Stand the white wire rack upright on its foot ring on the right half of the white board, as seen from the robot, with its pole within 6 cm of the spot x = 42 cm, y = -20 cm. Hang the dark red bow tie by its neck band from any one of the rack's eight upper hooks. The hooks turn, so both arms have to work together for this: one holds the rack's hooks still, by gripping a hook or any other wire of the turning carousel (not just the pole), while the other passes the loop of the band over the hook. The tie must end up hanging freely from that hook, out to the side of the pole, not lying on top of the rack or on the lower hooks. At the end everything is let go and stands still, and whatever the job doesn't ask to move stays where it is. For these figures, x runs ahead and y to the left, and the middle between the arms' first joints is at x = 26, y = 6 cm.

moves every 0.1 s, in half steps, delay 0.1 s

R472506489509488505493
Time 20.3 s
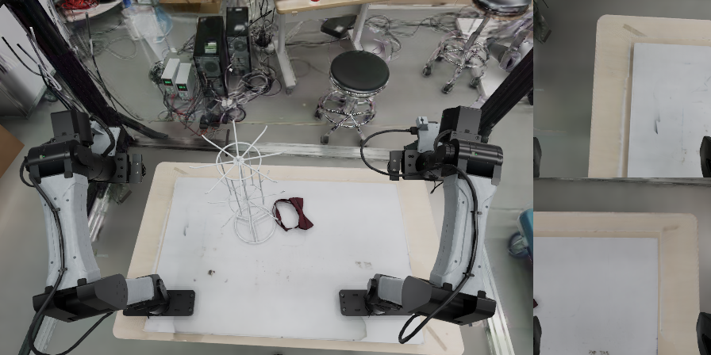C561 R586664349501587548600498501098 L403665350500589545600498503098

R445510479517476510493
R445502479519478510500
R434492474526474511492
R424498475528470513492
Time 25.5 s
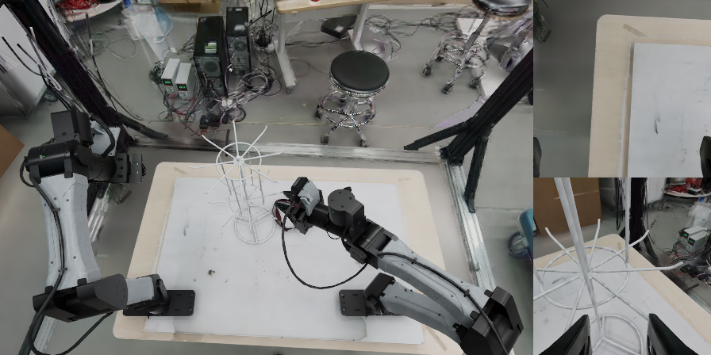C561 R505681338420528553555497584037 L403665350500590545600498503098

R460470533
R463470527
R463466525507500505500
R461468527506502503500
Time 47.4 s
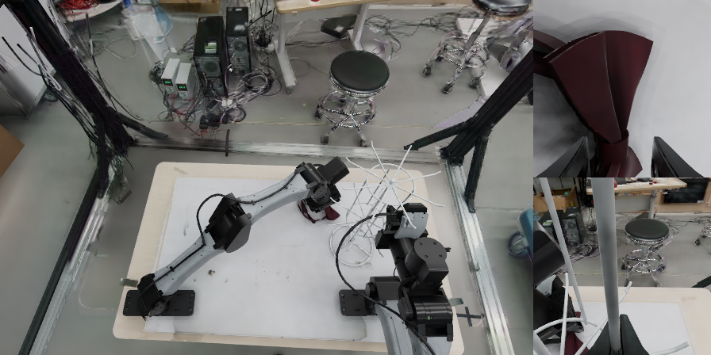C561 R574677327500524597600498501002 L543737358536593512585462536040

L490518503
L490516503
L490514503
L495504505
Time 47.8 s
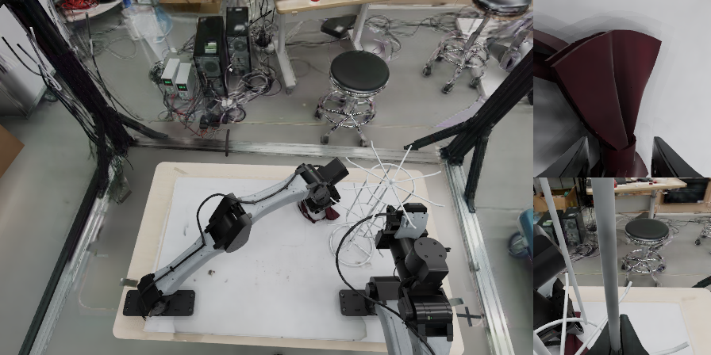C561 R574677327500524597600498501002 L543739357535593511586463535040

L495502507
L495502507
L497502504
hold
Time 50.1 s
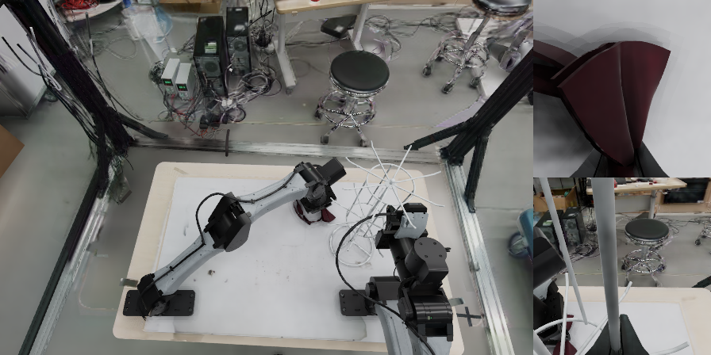C561 R574677327500524597600498501002 L538738356529595507588470536016

L518432512510500487490
L513446510509500489490
L509448507507500491490
L509458505505500493490
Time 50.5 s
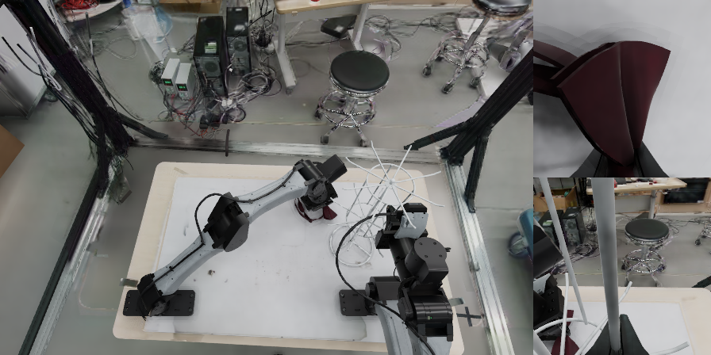C561 R574677327500524597600498501002 L539733357533594509587466535016

L506472503503500496490
L502490500
hold
L498504498
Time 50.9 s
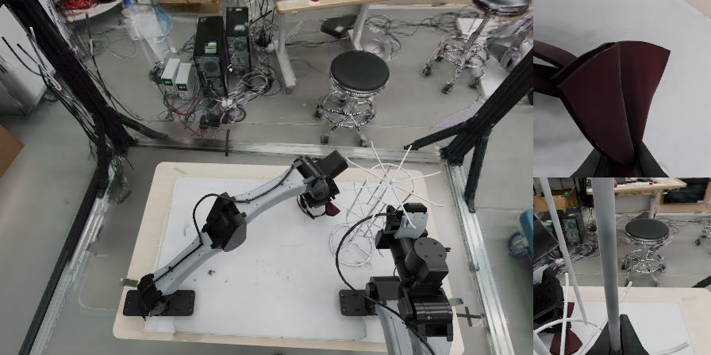C561 R574677327500524597600498501002 L541730358535593511586463534016

hold
hold
L486486500512512499490
L472470499524522499490
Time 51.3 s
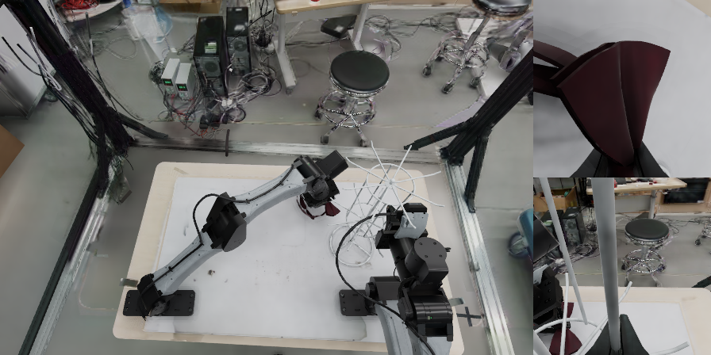C561 R574677327500524597600498501002 L541729358536592511586462533016

L453458496532530502490
L447452498537534504490
L443464499539536505490
L441476499537538510490
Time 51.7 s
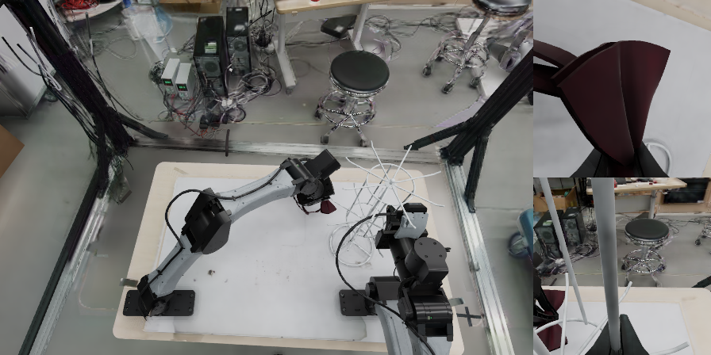C561 R574677327500524597600498501002 L536720358543588520587454514016

L445482495538538512490
L451480494539538509490
L458476487539538509490
L462476483539536509490
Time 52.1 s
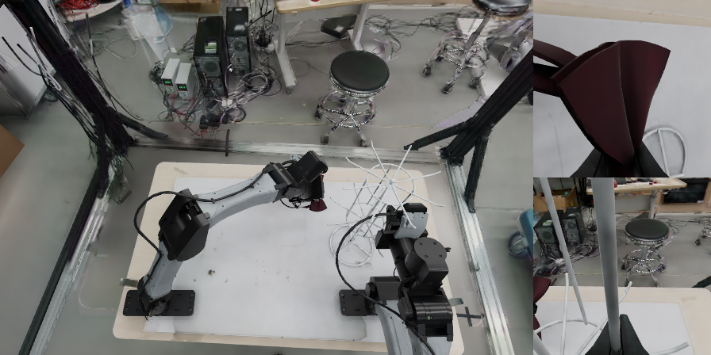C561 R574677327500524597600498501002 L530710357550581530587452485016

L469476478539536509490
L474480471539538509490
L480482466539538509490
L481482462539538509490
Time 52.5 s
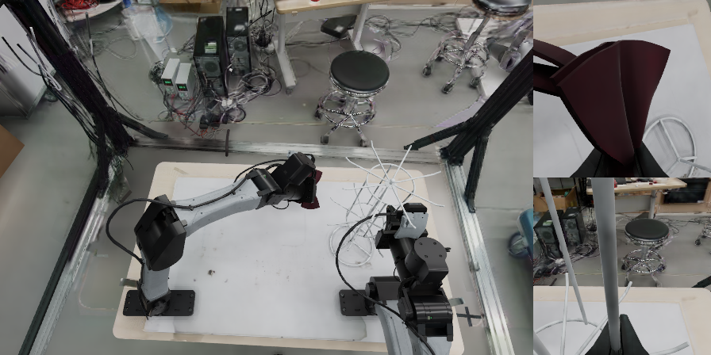C561 R574677327500524597600498501002 L526701356557573537581457461016

L485482458539538509490
L487480457539538509490
L487482459541538509490
L487484459541538509490
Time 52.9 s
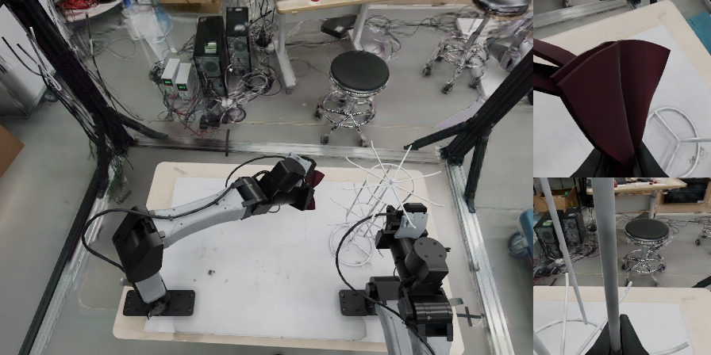C561 R574677327500524597600498501002 L525693352564565540573465441016

L487486457540540511490
L489486457540540511490
L493484457539540509490
L494484452537542508490
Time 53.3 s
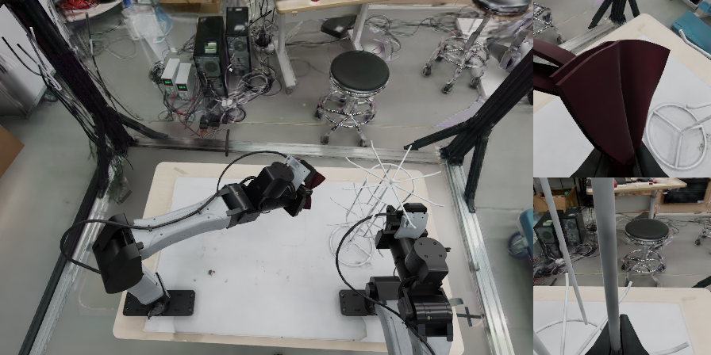C561 R574677327500524597600498501002 L522683347572555543560483422016

L496486450537544508490
L498486450537544508490
L500486450537544508490
L502488449537544508490
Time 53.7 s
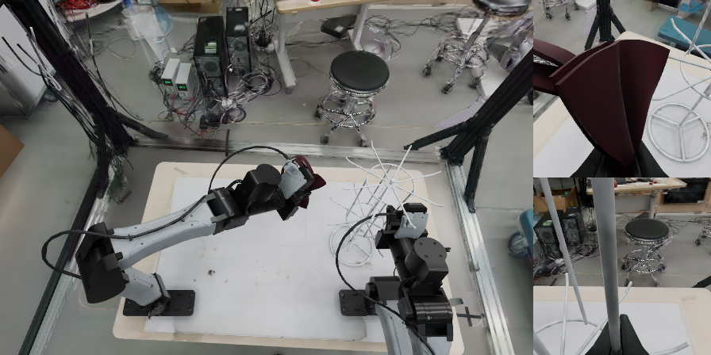C561 R574677327500524597600498501002 L521675343578548540546498411016

L506488449537546506490
L508488449537546506490
L510488448537546506490
L512488450537544506490
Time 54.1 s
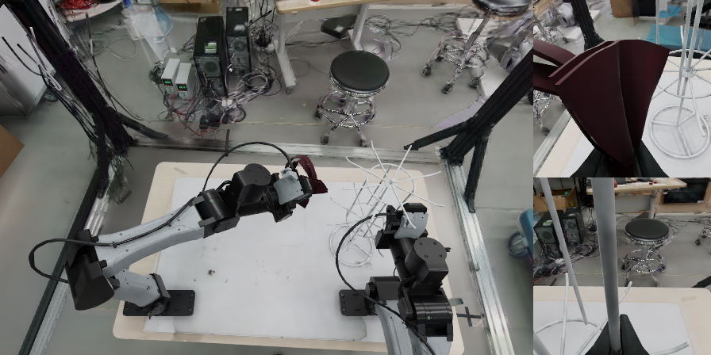C561 R574677327500524597600498501002 L521667337586540533528517406016

L514484452539544505490
L518480453539544503490
L520470453541546503490
L520458453540546501490
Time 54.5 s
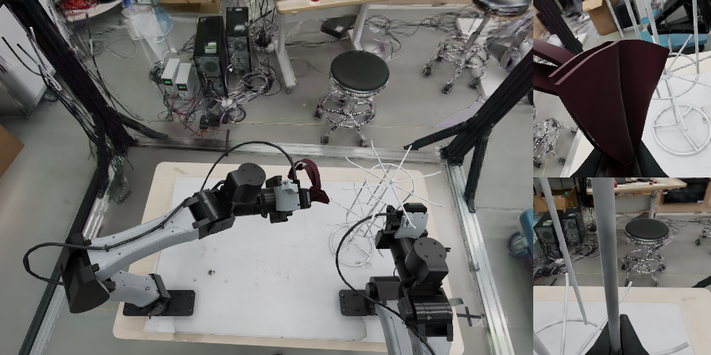C561 R574677327500524597600498501002 L523661331591536522507538408016

L520454453540546499490
L520456453540546497490
L520460453540546499490
L522464453540546499490
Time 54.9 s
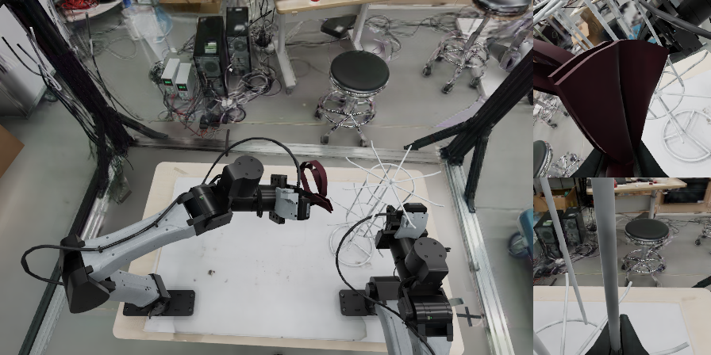C561 R574677327500524597600498501002 L524652326594532512492554416016

L522482465528534501490
L521506477514524502490
L521528489503514506490
L519532494499510506490
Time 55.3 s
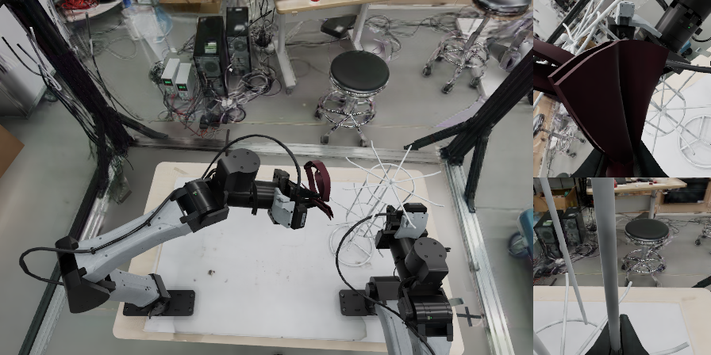C561 R574677327500524597600498501002 L525645321596529503483567428016

L519530494497508506490
L517528494497508504490
L514524496497504504490
L507512495
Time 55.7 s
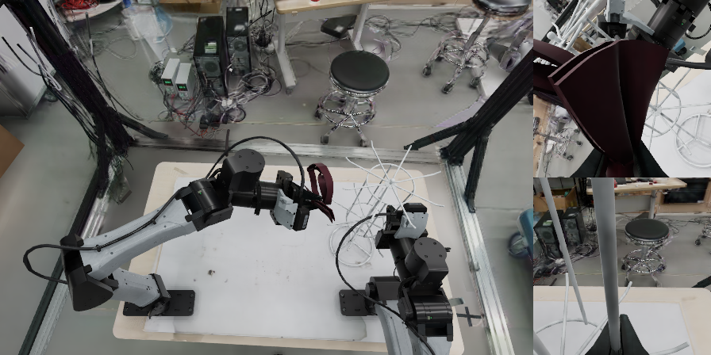C561 R574677327500524597600498501002 L527647321595530501480566428016

L505506495
L504504498
L502504500
hold
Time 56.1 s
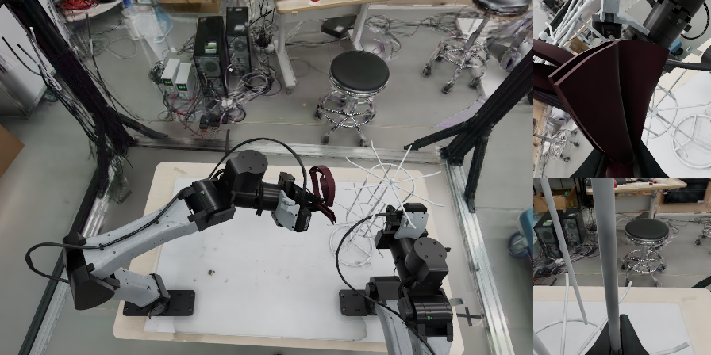C561 R574677327500524597600498501002 L527648321595531500479565427016

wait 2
L531496502500502500490
L559492505
L551490506
L554492514
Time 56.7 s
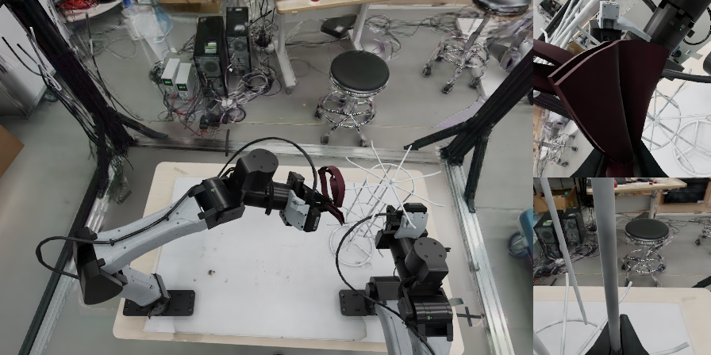C561 R574677327500524597600498501002 L533649320595532497476565428016

L555486520
L551488520
L539510519498494500490
L527514521498494498490
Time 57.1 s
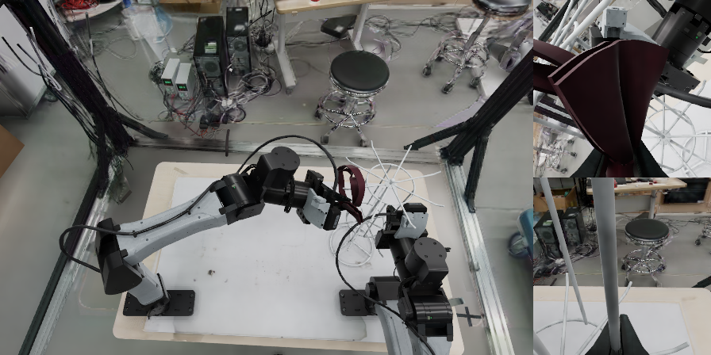C561 R574677327500524597600498501002 L542649321595532496475566429016

L522516517500494498490
L516514514498494500490
L509518511498494502490
L506522513498492502490
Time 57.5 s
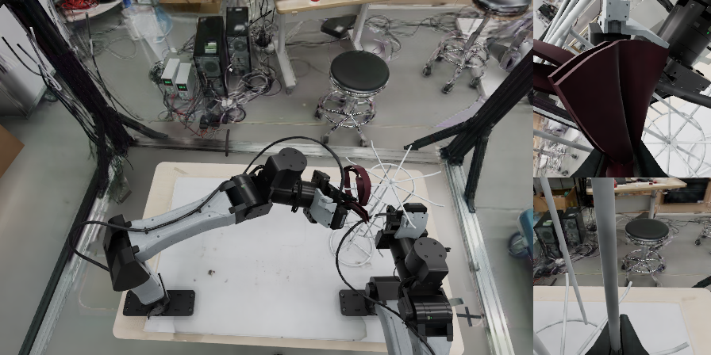C561 R574677327500524597600498501002 L546652323595531496476566429016

L504526516498492502490
L502532516496492502490
L500540516497494504490
L498544516495494507490
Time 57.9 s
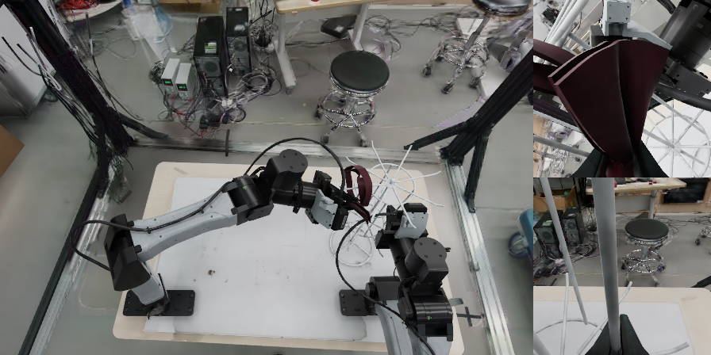C561 R574677327500524597600498501002 L547652323596528496477568430016

L498540514495492507490
L497532512495492507490
L497528512495492507490
L498524514495492507490
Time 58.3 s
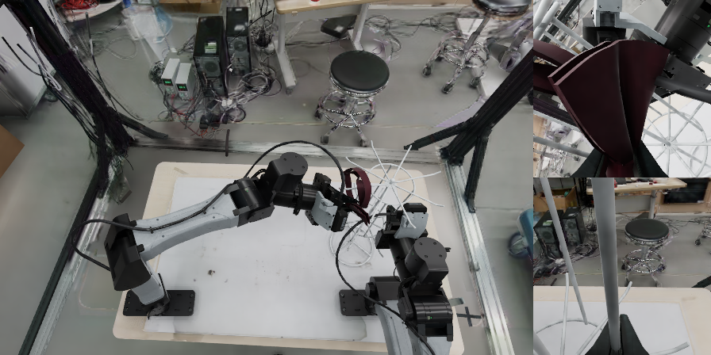C561 R574677327500524597600498501002 L547654323596529496477567430016

L498524514495494507490
L498524514495492505490
L497522510497494504490
L499514508498496504490
L498502504
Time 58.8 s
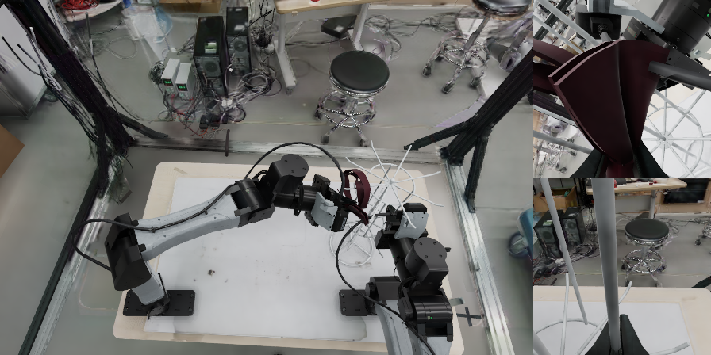C561 R574677327500524597600498501002 L547657324595531498477566428016

hold
hold
hold
L500496500500500500528
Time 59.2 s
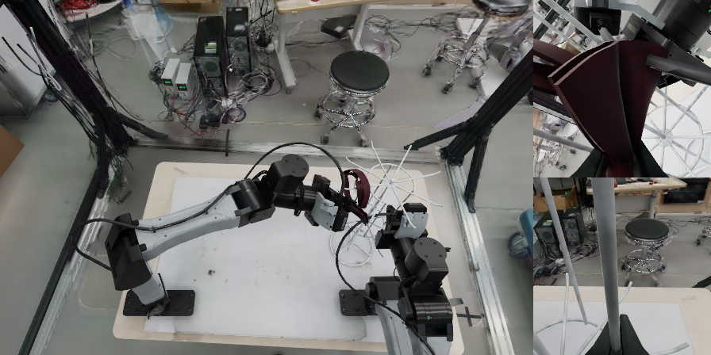C561 R574677327500524597600498501002 L547658324595532498477565428016

L500496500500500498528
L500496500500500498520
L500496500
L500496500
